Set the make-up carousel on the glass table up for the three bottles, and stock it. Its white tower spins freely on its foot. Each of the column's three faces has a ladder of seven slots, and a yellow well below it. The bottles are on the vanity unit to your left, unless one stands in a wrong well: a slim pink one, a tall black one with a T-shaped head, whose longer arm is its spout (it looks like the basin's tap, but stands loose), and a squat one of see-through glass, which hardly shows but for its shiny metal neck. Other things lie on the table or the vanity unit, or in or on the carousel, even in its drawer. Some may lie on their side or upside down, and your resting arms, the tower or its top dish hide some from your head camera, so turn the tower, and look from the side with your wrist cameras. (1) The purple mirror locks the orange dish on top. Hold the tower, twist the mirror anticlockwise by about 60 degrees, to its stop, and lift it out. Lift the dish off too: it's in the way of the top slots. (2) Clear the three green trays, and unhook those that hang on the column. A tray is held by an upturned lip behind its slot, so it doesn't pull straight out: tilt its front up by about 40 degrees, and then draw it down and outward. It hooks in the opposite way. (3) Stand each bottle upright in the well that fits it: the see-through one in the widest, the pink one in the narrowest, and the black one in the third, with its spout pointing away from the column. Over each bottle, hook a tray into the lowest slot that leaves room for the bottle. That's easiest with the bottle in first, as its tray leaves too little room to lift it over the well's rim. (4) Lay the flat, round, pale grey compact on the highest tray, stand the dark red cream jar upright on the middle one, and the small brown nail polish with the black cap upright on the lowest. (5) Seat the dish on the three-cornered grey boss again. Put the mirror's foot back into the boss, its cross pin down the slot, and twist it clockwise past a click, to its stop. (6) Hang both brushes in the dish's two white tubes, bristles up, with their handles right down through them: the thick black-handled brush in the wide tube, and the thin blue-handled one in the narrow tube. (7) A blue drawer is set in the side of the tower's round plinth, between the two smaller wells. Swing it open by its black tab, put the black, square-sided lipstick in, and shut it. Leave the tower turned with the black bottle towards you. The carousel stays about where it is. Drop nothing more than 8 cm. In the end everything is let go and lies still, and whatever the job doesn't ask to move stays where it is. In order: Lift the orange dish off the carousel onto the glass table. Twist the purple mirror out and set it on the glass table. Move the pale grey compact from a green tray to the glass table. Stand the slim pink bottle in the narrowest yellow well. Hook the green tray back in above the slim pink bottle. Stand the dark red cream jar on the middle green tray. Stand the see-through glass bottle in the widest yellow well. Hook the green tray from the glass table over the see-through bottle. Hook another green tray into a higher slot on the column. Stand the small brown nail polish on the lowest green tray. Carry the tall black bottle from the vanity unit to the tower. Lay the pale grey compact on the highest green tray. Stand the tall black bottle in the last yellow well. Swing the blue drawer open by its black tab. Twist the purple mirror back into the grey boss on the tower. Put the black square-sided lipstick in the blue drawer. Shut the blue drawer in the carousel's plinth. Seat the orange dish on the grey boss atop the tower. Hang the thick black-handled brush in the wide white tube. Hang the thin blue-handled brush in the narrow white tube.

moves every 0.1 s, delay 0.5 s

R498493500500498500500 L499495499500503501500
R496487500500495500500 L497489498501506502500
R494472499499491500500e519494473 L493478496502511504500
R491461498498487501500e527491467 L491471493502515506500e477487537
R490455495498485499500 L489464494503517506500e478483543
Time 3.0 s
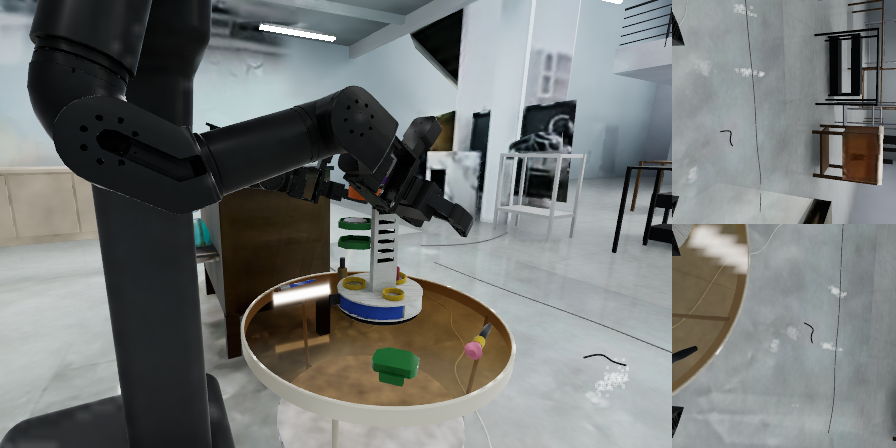C512 R556540411566557548559500419094e444502339 L528540526591527531532501405095e395503472

R487457495499485499500 L489466491503518506500
R482468491498484500500 L486470488502518506500
R479473488498484499500 L483473489503517506500
R474483483498484500500 L480477488503517506500
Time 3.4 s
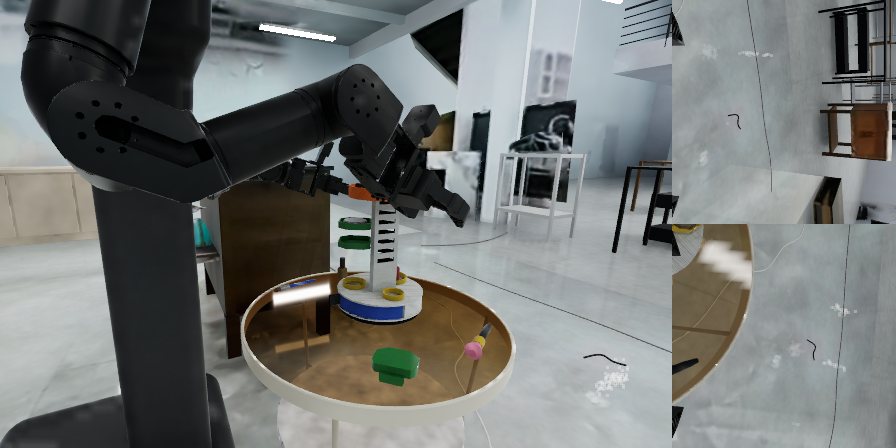C512 R552533411559559554567501426094e448501333 L526534524593531520521502402095e391502477

R470488482498483501500 L477482485502517506500
R482495487498490500500 L485491492502510504500
R482495488498491500500 L483495490502510504500
R472493486498486501500 L474496482501515506500
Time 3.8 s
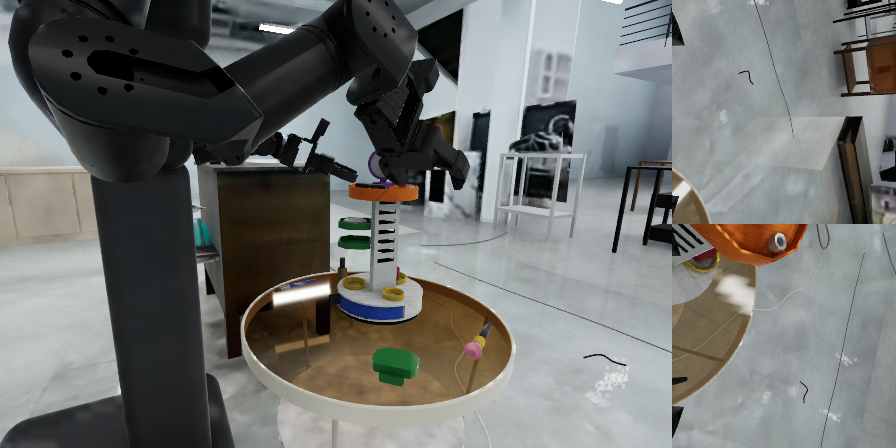C512 R545518409545560566582500443094e456495321 L521522519592539497494506400095e384495492

R482495488498490500500 L481496489501510504500
R482496488498490500500 L481496489502510503500
R473493486499486501500 L474496482502515505500
R482495487499491500500 L481496489502510504500
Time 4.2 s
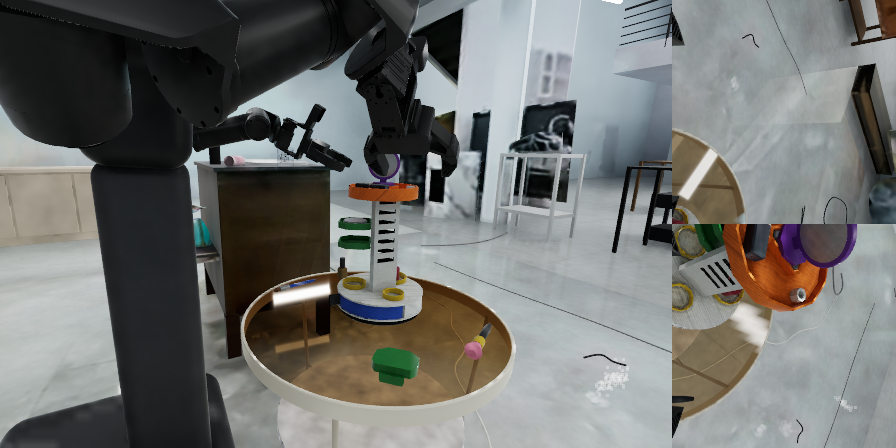C512 R535514404531562572592500460094e456487308 L513516514587546480474507404095e378487501

R495500494 L481496488501510504500
L474496481501515505500
L481497489502511504500
L483497490502509504500
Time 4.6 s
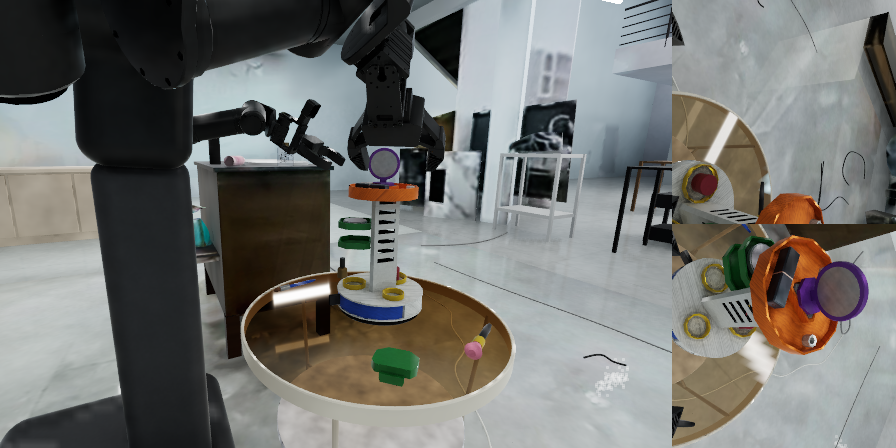C512 R526511399517563576597501477094e454480300 L504514507579551466457506410095e374481506

L480497487501511504500
L481496487501511503500
L489498493501506502500
L491498494501505502500
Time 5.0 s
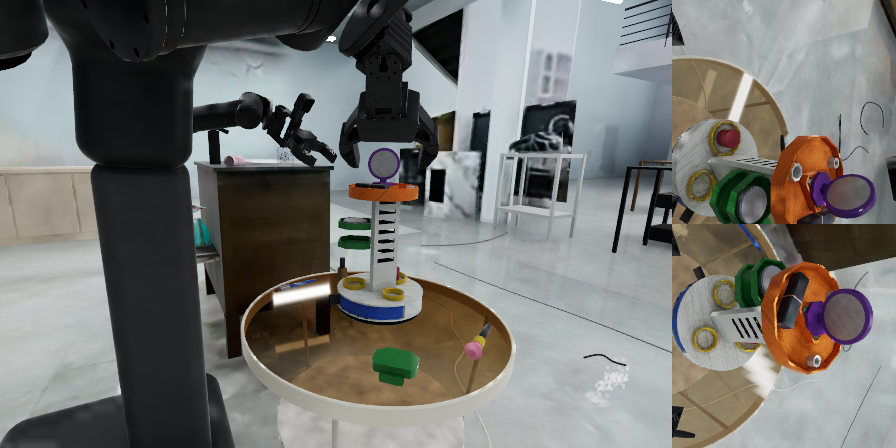C512 R523510397514564576598500482094e452476297 L496513501568557454441505419095e370475511

L489498493501506502500
L490498493501506502500
L492499495500504502500
L493499496500504501500
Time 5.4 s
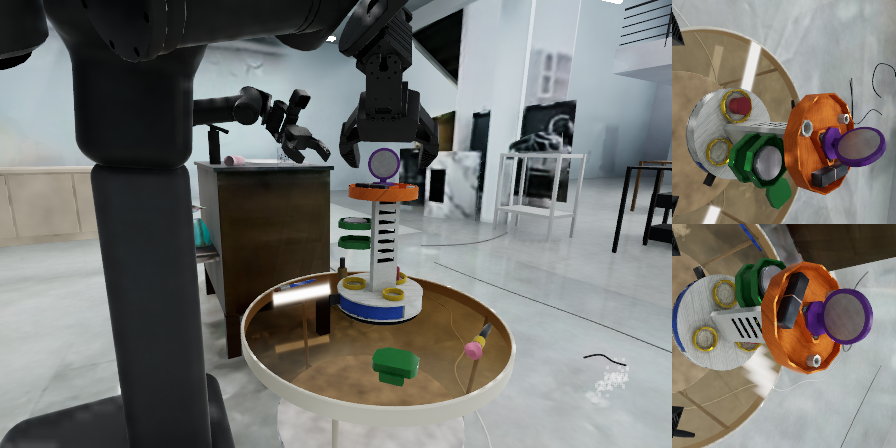C512 R523510397514564576598500482094e452476297 L489511497559561446431503428095e369470514

L493499495500504501500
Re503497497 L493499496501503502500
Re503497497 L494499496501503502500
L495499497
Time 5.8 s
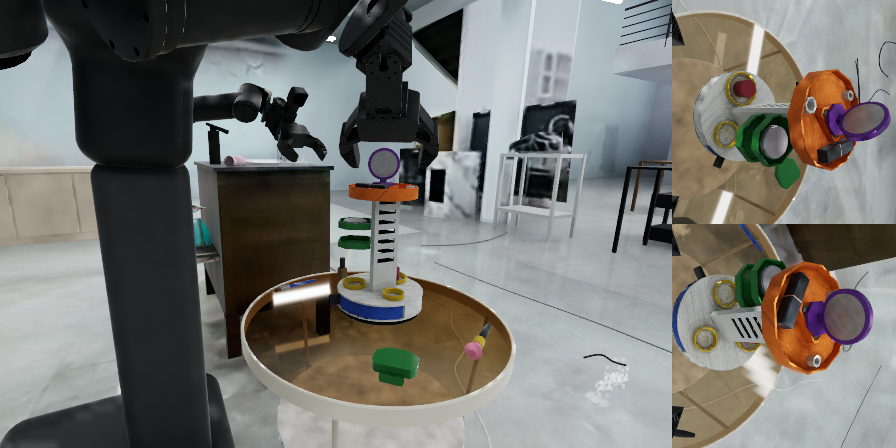C512 R523510397514564576598500482094e452476296 L485511494553563443426501433095e368467515

L498499499
hold
hold
hold
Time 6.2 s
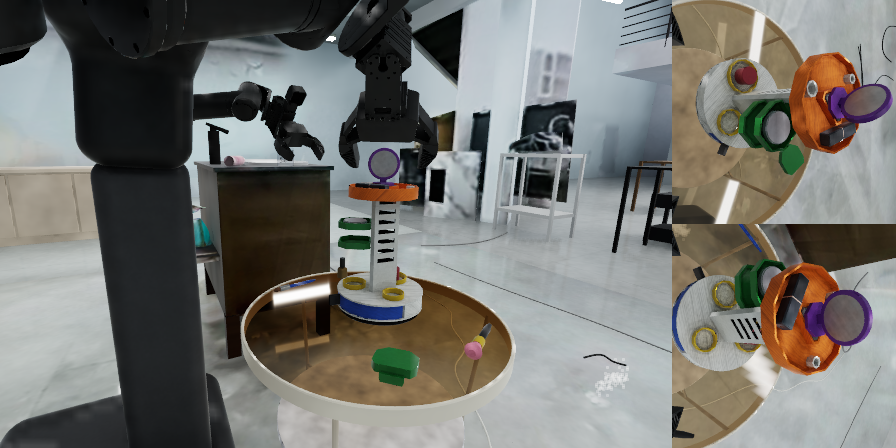C512 R523510397513564576598500482094e453476296 L483510492549564440422500437095e368466516

R504499507499497500460 L500498492500498499460
R509498515499495500460 L501495484501496499460
R515496525499493500460 L502492473501494499460
R517496530499491500460 L503490467502492498463
R519495531498491500464 L502490465502491498480
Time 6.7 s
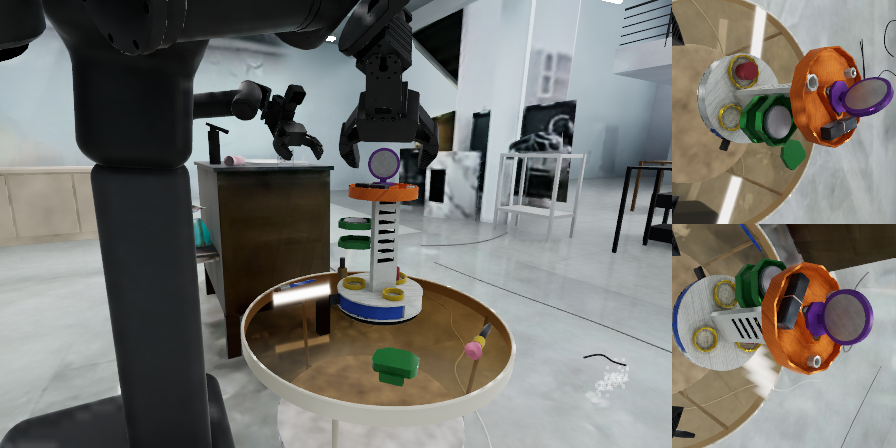C512 R523510397513564576598500482094e454475296 L482510492548564440422500438095e367465516

R518496531498491500473 L504490469501491497490
R519496532499491500486 L507491473501490497500
R519496532499491500495 L508492475501489497500
R520496532498491499500 L510491477501489496500
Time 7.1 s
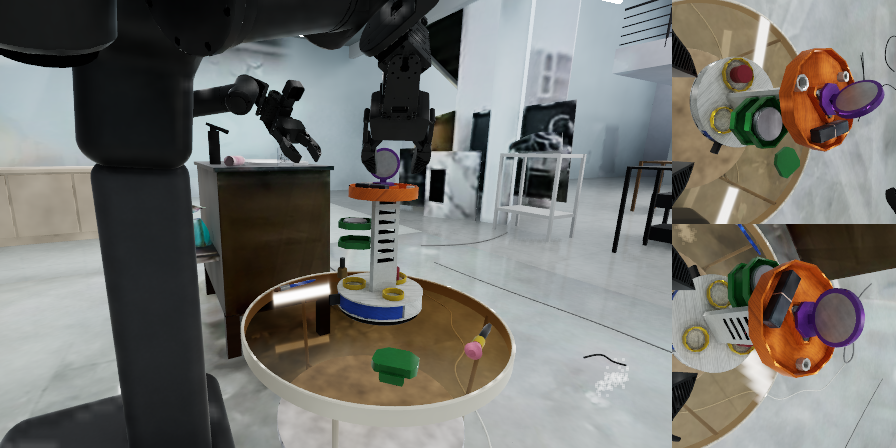C512 R527510404508565576599500490053e465475298 L483508485553565445427502432055e366466515

R519495533498490499500 L512492481501489496500
R518495533499490500500 L513493483500489496500
R519496533499492500500 L514492482500488496500
R518497534500492500500 L514493482500488496500
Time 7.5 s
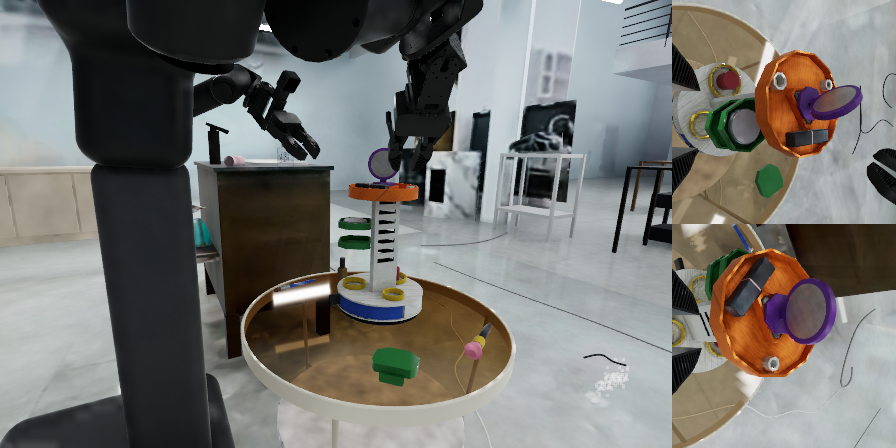C512 R534508416498567575600501502023e484475307 L485505474562564456438506422041e365473510

R516497534500492500500 L514491481500489496500e527526476
R514501534501495501500 L516494483499489497500e530525474
R511503536502496502500 L520495483499489497500
R508505536503497502500 L521496482498490497500
